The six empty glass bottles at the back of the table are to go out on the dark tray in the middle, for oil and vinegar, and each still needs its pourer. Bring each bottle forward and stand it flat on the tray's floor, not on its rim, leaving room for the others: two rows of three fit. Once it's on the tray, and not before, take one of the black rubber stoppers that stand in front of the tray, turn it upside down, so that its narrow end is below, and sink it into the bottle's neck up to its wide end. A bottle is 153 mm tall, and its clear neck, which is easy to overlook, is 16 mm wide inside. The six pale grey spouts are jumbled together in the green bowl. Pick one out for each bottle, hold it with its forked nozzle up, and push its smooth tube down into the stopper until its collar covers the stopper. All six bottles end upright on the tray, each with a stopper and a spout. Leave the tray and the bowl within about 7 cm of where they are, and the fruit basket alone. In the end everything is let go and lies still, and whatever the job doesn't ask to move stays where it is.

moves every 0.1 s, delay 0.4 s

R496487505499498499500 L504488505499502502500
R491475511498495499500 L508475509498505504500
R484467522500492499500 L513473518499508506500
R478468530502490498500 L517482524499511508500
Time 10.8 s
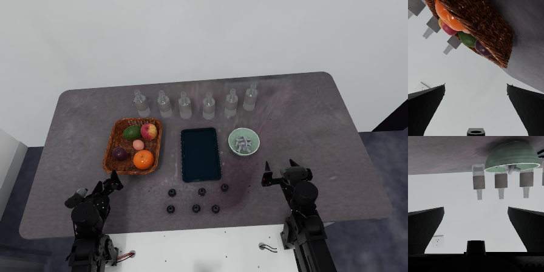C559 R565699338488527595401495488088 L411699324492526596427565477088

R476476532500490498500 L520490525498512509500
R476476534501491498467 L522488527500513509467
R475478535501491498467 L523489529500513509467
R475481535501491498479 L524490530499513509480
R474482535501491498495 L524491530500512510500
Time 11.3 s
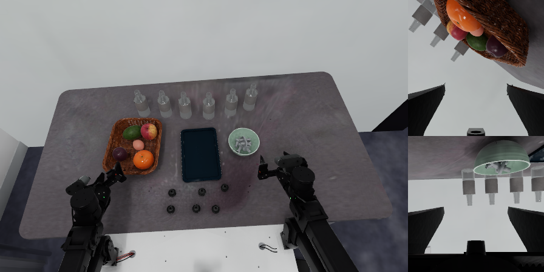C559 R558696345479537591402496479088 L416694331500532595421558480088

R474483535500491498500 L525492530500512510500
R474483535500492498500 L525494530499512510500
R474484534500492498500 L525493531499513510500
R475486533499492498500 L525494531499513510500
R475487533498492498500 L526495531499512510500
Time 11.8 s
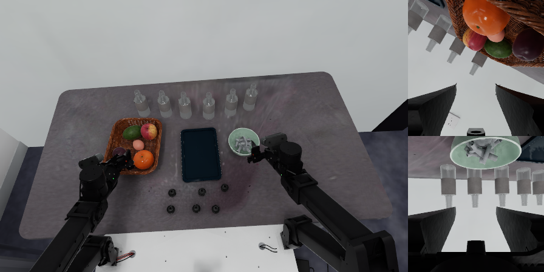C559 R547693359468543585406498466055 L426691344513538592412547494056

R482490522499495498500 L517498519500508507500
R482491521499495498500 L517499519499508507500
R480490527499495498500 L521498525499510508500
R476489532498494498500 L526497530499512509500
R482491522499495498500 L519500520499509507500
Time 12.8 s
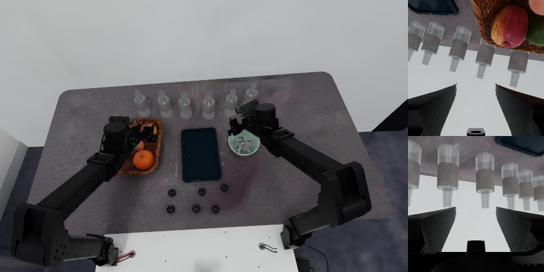C559 R527688382457553573414500449055 L444687370530548583405524520056

R478494526498495498500 L521502525498510508500
R475494531498494498500 L526501529499511508500
R481496521498495498500 L520504519498509506500
R485501518499496499500 L519505519498509506500
R485504518499497499500 L521504523498510507500
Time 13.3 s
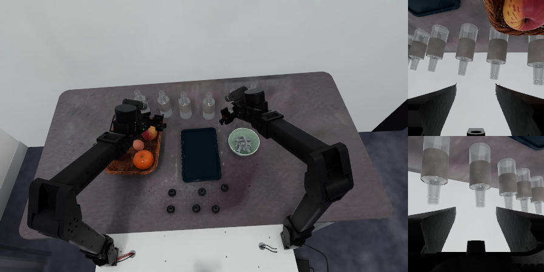C559 R519687393453558567418500443055 L453685383535552578407514533056

R484506519499497499500 L523505523499510507500
R485504516500497500500 L520507518498509506500
R490500510 L512507510498506504500
R494497506 L509510508499504503500
R495495505 L509511509499504502500
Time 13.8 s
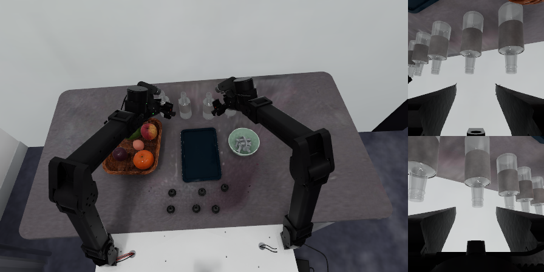C559 R511689402452561562421500439055 L461684395540557572411505545056

R495495504 L511512509499504502500
R495495504 L509510507499503502500
R495495504 L509509506499503501500
R497497503 L508509506499503501500
R499499502 L507510506499503501500
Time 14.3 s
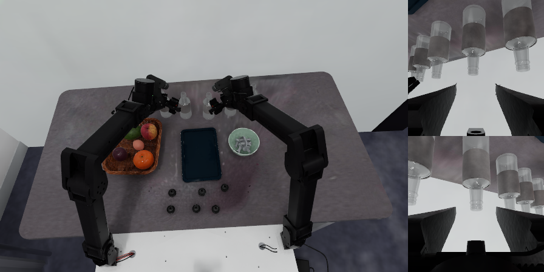C559 R509690404451562561422500438055 L466685401542559569414501551056

L507509506499503501500
L507509505
L506508502
L504507500
L503506500
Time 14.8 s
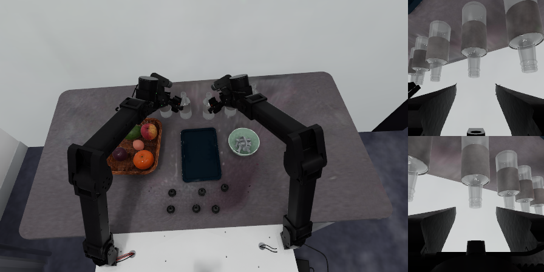C559 R508690405450561561422500437055 L468687405542560568415500553056

L503506500
L503506500
L503506500
L502505500
L502503500
hold
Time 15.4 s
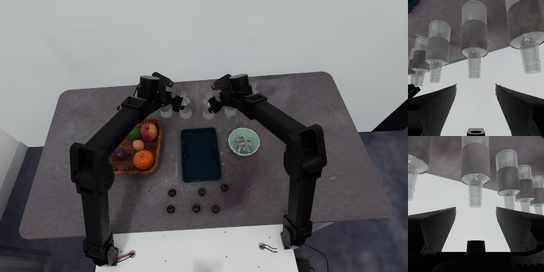C559 R508689405450561561423500437055 L469688405543560567416500554056

hold
hold
hold
R495506507 L505507507
R490512514 L510513514
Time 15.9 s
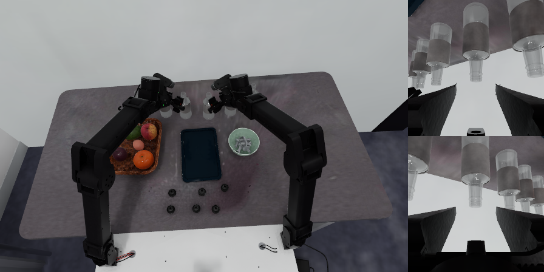C559 R508689405450561561423500437055 L470689405543561566416500555056

R487517517 L513519517
R486516517 L513518518
R489512515 L510513515
R491509512 L507510512
R495504506 L503505507
R498501502 L500502503
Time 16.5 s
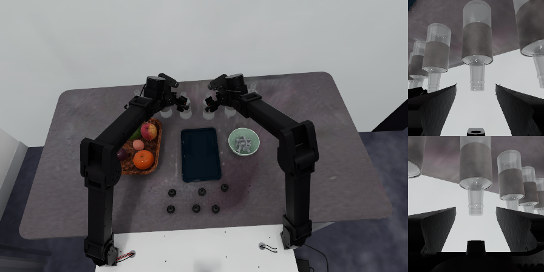C559 R504694410449561561423500436055 L474694411544561566417500556056

R500500501500501500460 L498501501499499501460
R500500501500501500460 L498500501499499501460
R500500501500501500460 L498502500499498501460
R500501500500501500477 L499503500499499500478
R500501500500501500479 L499503500500499500479
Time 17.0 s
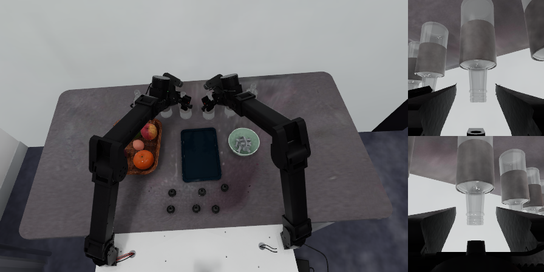C559 R501697413449561561423500436049 L476697414544561566417500556049

R500501500500500500479 L499502500500499500479
R500501500500500500479 L499502500
R500487499 L499489497
R500474497 L500474496
R499472484500498500490 L501472482499502500490
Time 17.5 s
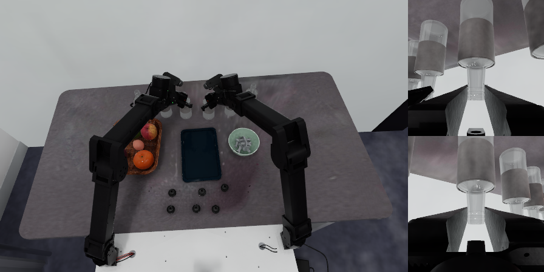C559 R501697414450561561423500436022 L476697415544560566417500555022

R497472472502497501490 L505471471502504499490
R496476465502496502490 L508472465504505498490
R497485478502497502490 L509478480505504497490
R498488479503497502490 L507481481505504497490
R498489472503497502490 L506483474505504497490
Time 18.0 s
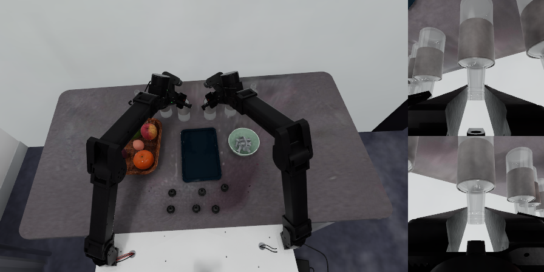C559 R502693410451563560423500436022 L475694410542565563416501555022

R496488464503495501490 L506483466505505498490
R495486478504496502490 L509480479506505497490
R497488479503497502490 L508482480506504497490
R498490472503496502490 L507484474506505497490
R496491464503495502490 L507485466505506497490
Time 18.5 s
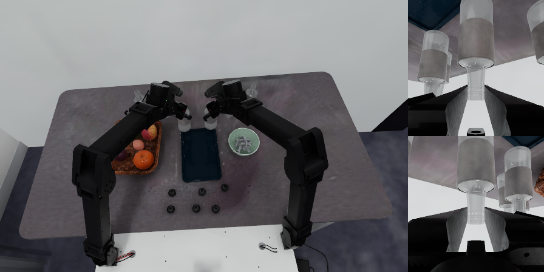C559 R502691395448564557426500433022 L477692394545566560419501559022

R495490477503496502490 L509483479505505497490
R496489478503496502490 L508483480505505496490
R498490472503495502490 L506485473505505497490
R496491464503494502490 L508485465505507497490
R496491477503495502490 L509484478505505497490
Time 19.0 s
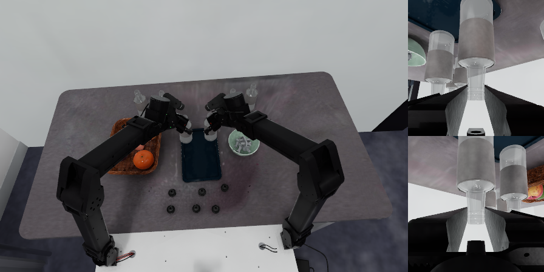C559 R502690381445564554430500429022 L480692380548566558423501564022

R496490477503495502490 L508484479505505496490
R497491471503495502490 L507486473505506496490
R496492463502493502490 L508486465504507497490
R497492477502495502490 L508485478504506496490
R498494479502495502490 L507487480504505496490
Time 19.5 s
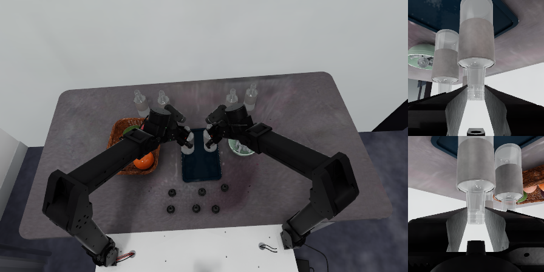C559 R502690368442564550434500425022 L482691366552566554428501569022

R498495476502495502490 L506490478504505497490
R496495474502494502490 L507489477504506497490
R496494480503495502490 L507488482505505496490
R497495484502496502490 L506488487505504496490
R498493491502497502490 L506487493504503496490
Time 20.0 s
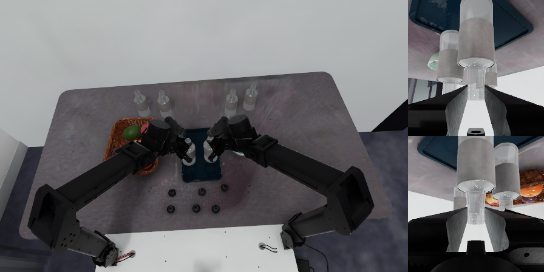C559 R502690354438564546440500420022 L484692353556565550433501574022

R498495495503498502490 L505489498504503496490
R498499495502498502490 L504492498504502496490
R498500496502498502490 L505494497504502497490
R498498498503498503490 L506492498504503496490
R497497498503498503490 L505492500504502496490
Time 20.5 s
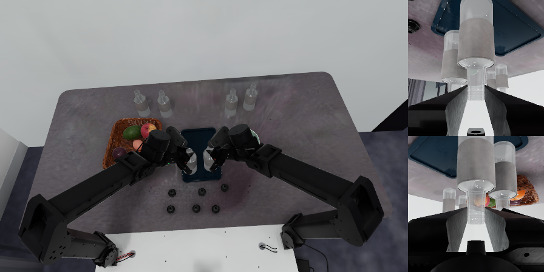C559 R502691346436563543444500417022 L485693344559565548437501577022

R497497497503498503490 L505492499504502496490
R496495497503498503490 L504493499504502497490
R497493499503499503490 L504493499503502497490
R497491501503499503490 L503493500502501497490
R497491501502499502490 L503493500502501498490
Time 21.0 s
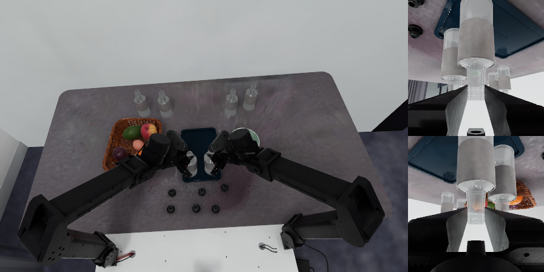C559 R502695344436564542445499417022 L485695343560565547438500578022

R498492501502499502490 L503492501502501498490
R498492501502499502490 L503491501502501497490
R498492501502499502490 L503491501502501497490
R498494501 L503492501502501498490
R498496501 L502495502
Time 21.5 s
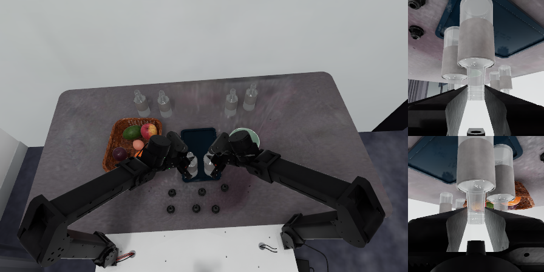C559 R502695343435563542445500416022 L486695342561564547439500579022

R499498501 L501497502
L501497501
L501498501
hold
hold
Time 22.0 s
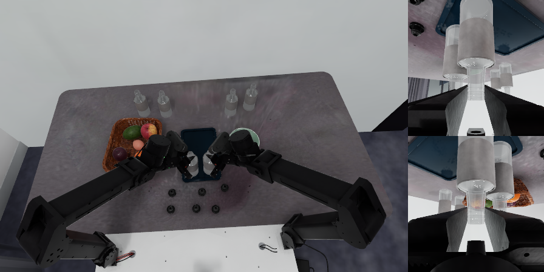C559 R501694344434562542446500416022 L486694342562563548439500579022

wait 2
R500503501 L500504500
R500507501 L501507501
R501509501 L501510500
R501511500 L500511499
R501510499 L500509499
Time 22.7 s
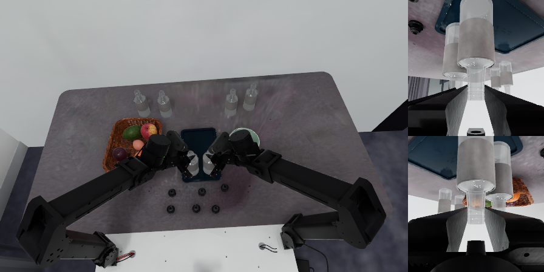C559 R501693344433561542446500416022 L487693342562562548439500579022

R501509499 L500508500
R501507499 L500507499
R501506499 L499507498
R501505498499500499518 L498507497498500501518
R502505498499500499518 L498507497498500501518
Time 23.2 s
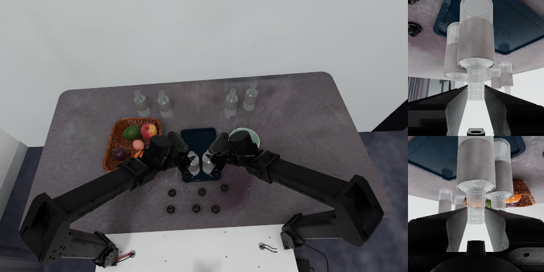C559 R501695345433561543446500416022 L487695343563561548439499579022

R502505498499500499515 L498507497498500501515
R503508497 L497507498
R503508497 L498505498
R503507497 L498504499
R502505498 L498503499
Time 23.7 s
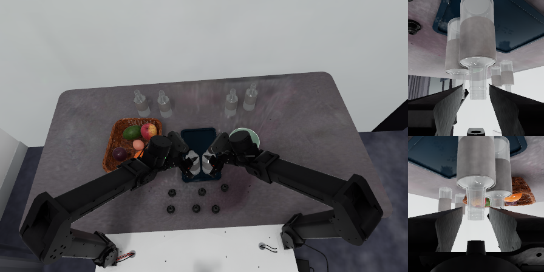C559 R500695345432559544446501416037 L488695343564560549440499580038

R511487493 L490487494500498501500
R519469487500502499500 L483470488
R528461501500507500500 L474458493500495500500
R533465517499511500500 L469458499499493500500
R530482528498512499517 L471473512499491501517
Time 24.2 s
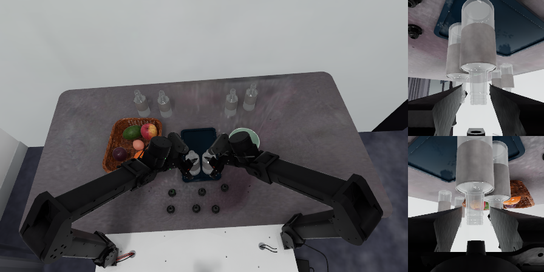C559 R501696344433561542446500416038 L487696342563562548440500580038

R523492531499511499517 L476487522499491501517
R518498532499510500510 L479495529499491501509
R511496522500506500500 L486497520499494500500
R510495525501506501500 L489496522501494499500
R512496531502507501500 L489499527501494500500
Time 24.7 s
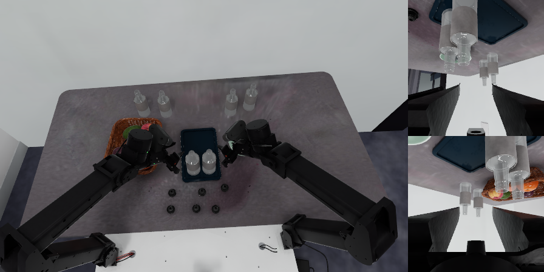C559 R514683350440561551435501424049 L475680343558561554432499573050

R515498537502508501500 L486499535501492500500
R509496526502505501500 L491497524501495499500
R508495526502505501500 L491497524502495499500
R510495531501506501500 L489498530501494499500
R514497538501507501500 L486499536501493499500
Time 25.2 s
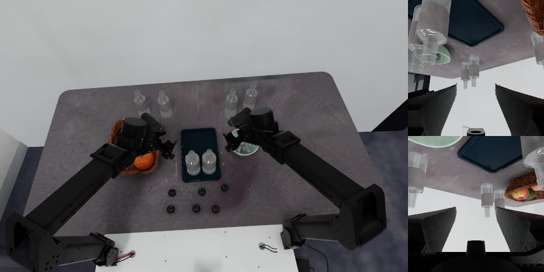C559 R521684364448563557426500432054 L467681355550563559424500565055

R510497526502505501500 L491499524501495499500
R509497525502504501500 L492499524502496499500
R511497531501505501500 L490498530502496500500
R515498538501506501500 L486499536502494500500
R509498525501504501500 L491499524501496500500
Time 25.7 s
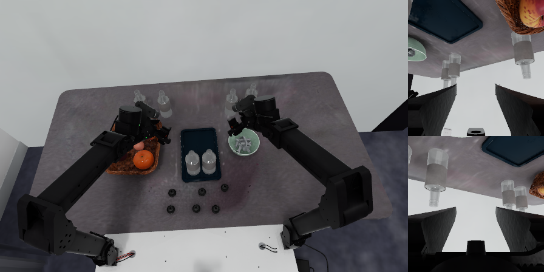C559 R526684378453563562420501440054 L461682367544563564418500557055

R507498525501503501500 L491500524501497500500
R508498532502504501500 L489500530501496500500
R513501538501505501500 L486502535501495500500
R509501526501504501500 L491501523501497500500
R502504521 L492502524501497500500
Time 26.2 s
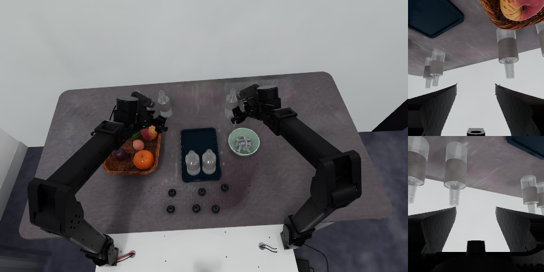C559 R531685391458562566416501446054 L456683379540562567414500551055

R497506522 L491502528501497500500
R497508523 L490504529500497500500
R498506519 L491503524500497500500
R498501512 L497504519
R498498506 L501506515
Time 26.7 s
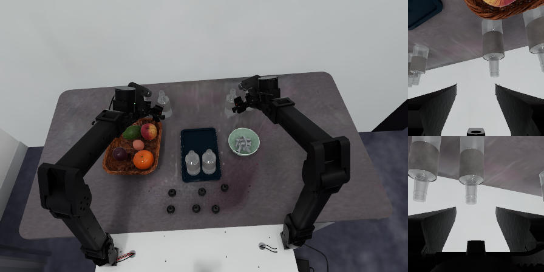C559 R534687403461562568413501450054 L450684392536562570411500546055

R499497503 L502507512
R499498502 L502505510
R499498502 L501503509
R499498502 L501502509
R499498502 L501503509
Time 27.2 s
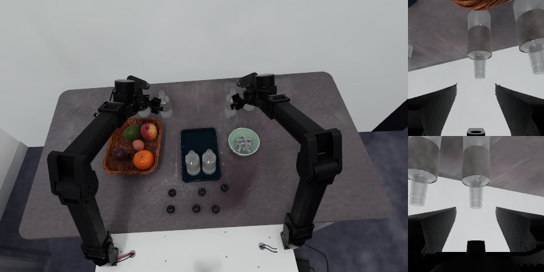C559 R533689409462562568413501450054 L447687402533562571409500543055

R499499502 L501503508
L501503507
L501501505
L501500503
L501499502
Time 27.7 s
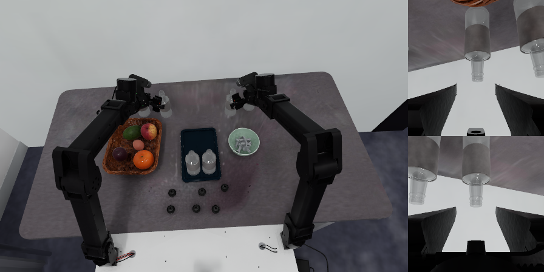C559 R533689409461561569413501450054 L447689405533562571409500542055

L500499502
hold
hold
hold
hold
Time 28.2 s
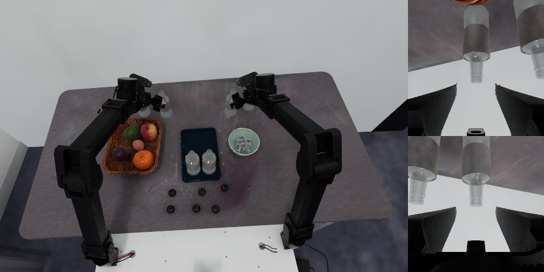C559 R533689409461561569413501450054 L448689406533562571409500542055

R496506507 L504506508
R492512515 L509513516
R489518518 L511518519
R489517519 L511518518
R492513516 L508513515
R495510513 L506511512
R498505507 L503506507
R499502502 L501502503
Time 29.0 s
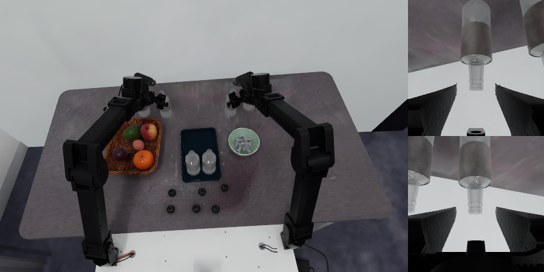C559 R529694414460561568414500450054 L450694413534562571410500543055

R500500500500501499460 L500500501500499500460
R500500500500501499460 L500501500500499500460
R500500500500501499460 L500501500500499501460
R500501500500500500477 L500501499500499501479
R500501500500500500479 L500501499500500501479
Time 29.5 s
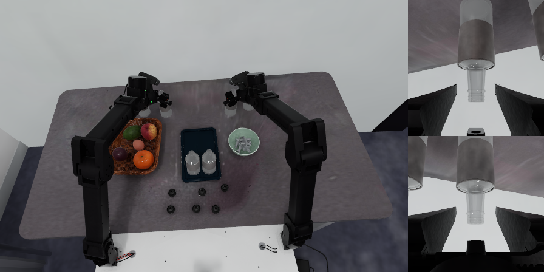C559 R527697418460561569413500450048 L452697417534561571410500543048

R500500500500500500479 L499502499500500500479
R501500500500500500479
R500486498 L500488499
R499472496500499500490 L500475498
R492471484501496500490 L510472491500503500490
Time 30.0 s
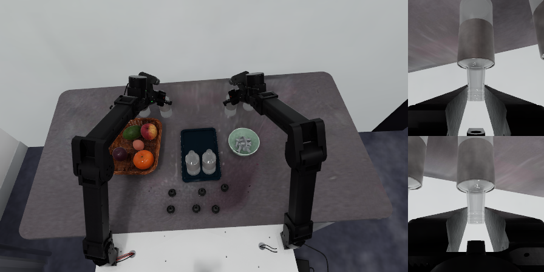C559 R527697419461561569413500450022 L452697417533561572409500542022

R483473475503493500490 L521471485502506499490
R478481468502491500490 L530474480503509499490
R484490477501493501490 L523481486503507499490
R486492477501494501490 L521487486503507499490
R486493474502493501490 L523489482503508499490
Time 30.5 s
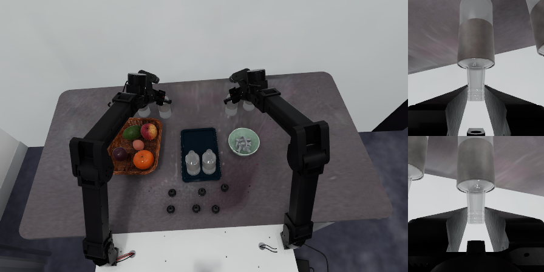C559 R526691415461562567414500449022 L453693414533564569410500543022

R480491468503491501490 L528488479503510498490
R484490479503493501490 L525485486504508497490
R484490479503493501490 L522485484505508497490
R483492474503492501490 L521487479505508498490
R479493467503490501490 L523487475504509498490
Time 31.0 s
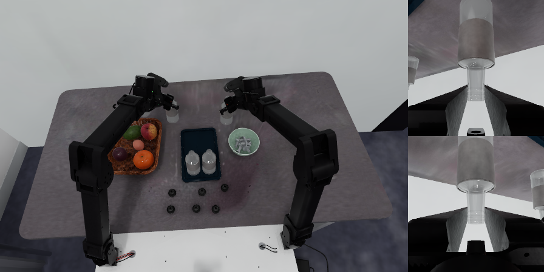C559 R520690401454564562419499441022 L464691405540565564415500552022

R484492478503492502490 L521485483504508498490
R485492478503492502490 L517486481504507497490
R483492474503491502490 L514488475504507498490
R478493467503489502490 L515488470504508498490
R483492477503492502490 L516486480504507497490
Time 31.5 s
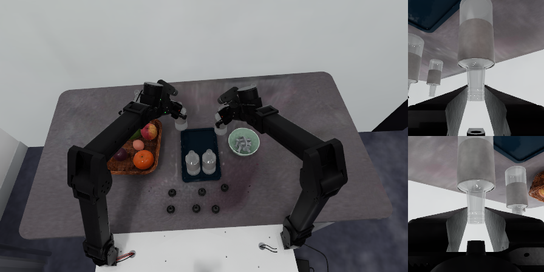C559 R513689387448564556427499432022 L474691395547565560421501562022

R485494478503492502490 L512486479504507497490
R484495474503491502490 L508488473504507497490
R479496467503488502490 L508489466504508498490
R484494478503491502490 L510487478504507497490
R490497489503495502490 L509488481504506497490
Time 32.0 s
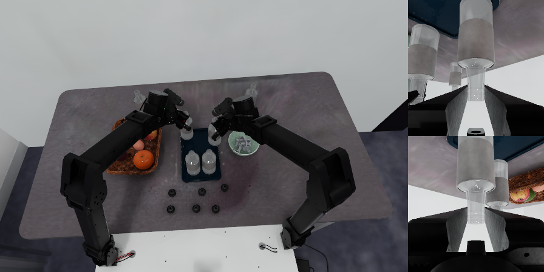C559 R506690375441564550435499424022 L480691383553565555427501569022

R495501496503497502490 L507490480504506497490
R495504495503497502490 L507491478503506497490
R495502496503497502490 L508490482504506497490
R494499497503497502490 L507490486504505497490
R495496499502498502490 L506489492504504497490
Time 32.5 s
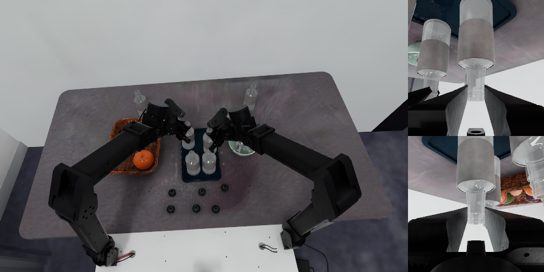C559 R501691364436563543444499417022 L482691371557565551433501574022

R496495500502498502490 L505492496503503497490
R497495500502498502490 L505494498503502497490
R497494500502498502490 L505496498503502497490
R497494500502498502490 L505495498504503497490
R497494500502499502490 L505495498504502496490
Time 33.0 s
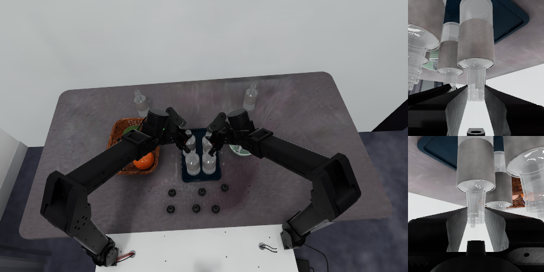C559 R500694363435563543445500417022 L483692363559565548437500578022

R498495500 L505494498504503496490
R499496500 L505492499503502497490
R499498500 L505492500502502497490
L504491501502502498490
L504491501503502497490
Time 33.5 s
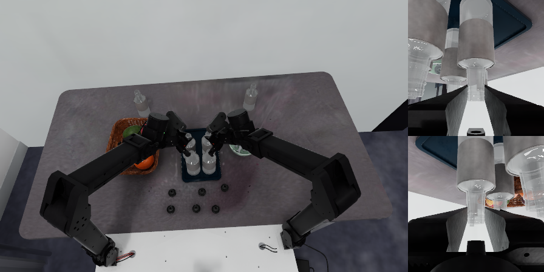C559 R500694363434562543446500416022 L484695362560564548438500578022

L504491501503502497490
L504490501503501497490
L503491501502501498490
L502494501
L502497500
L501498500
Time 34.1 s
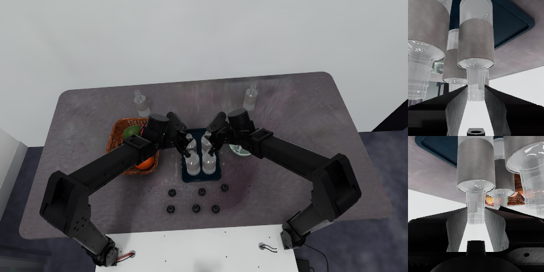C559 R500693363434561543446500416022 L484695361561563547439500579022

L501498501
hold
hold
hold
hold
R500504500 L500504500
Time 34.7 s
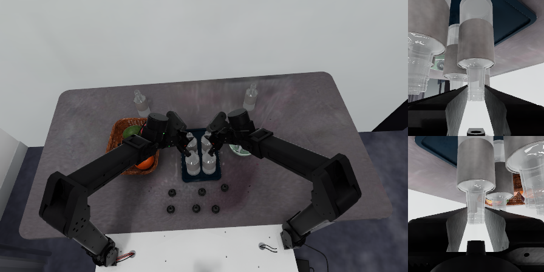C559 R500693363434561543446500416022 L485693361562562548439500579022

R500507500 L500507500
R500509500 L500510500
R500509501 L500511499
R500508501 L500510500
R501506501 L501508500
R501504501 L500506500
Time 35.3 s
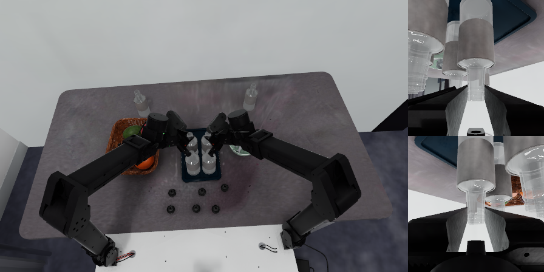C559 R500694363434561543446500416022 L485694362563561548439500579022

R501503501 L499504499
R501503501500500500518 L499504499499500501518
R501503501499500500518 L499504499499500501518
R502503501499500499515 L499505499499500501515
R503506499 L498506498
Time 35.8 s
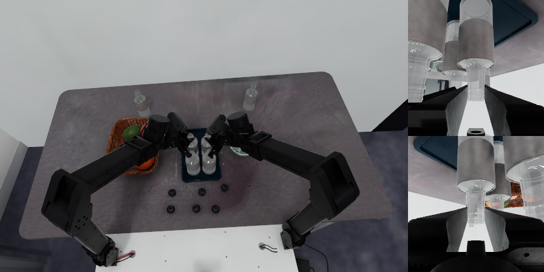C559 R499696363433561543446500416022 L485696362563561548439500579022

R503505499 L498506498
R502504500 L498506498
R501502500 L498505499
R510485494500501499500 L489486493499498501500
R519468488500502500500 L480468487
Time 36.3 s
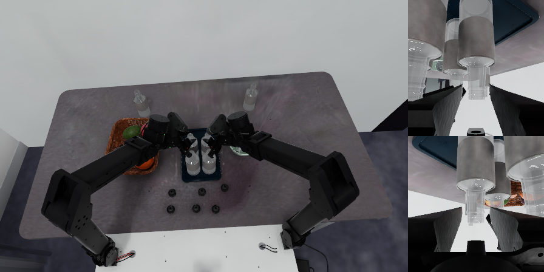C559 R499696363433560543446500416038 L486695362563561548440499580038

R533461497500508500500 L466460497501492500500
R541467508499512500500 L456465509500487500500
R540483517498514499517 L457482518499486500517
R534493522498513500517 L463492522499487500517
R529499524498512500510 L468498524499488500509
